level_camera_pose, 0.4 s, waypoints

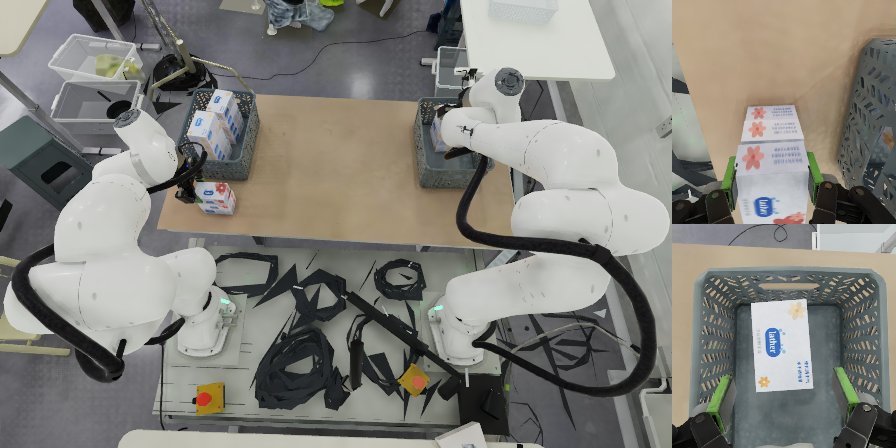R 387 896 794, -2 87 49, 100 0 6, 81. L -428 977 557, 16 99 -1, 8 0 100, 55. Camera 1069, 0 91 42, 100 0 0
R597724449498587549600500506081 L393744389516599499508500600055

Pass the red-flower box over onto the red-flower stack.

R597725448497587549600500506082 L393745390516599500508499600015
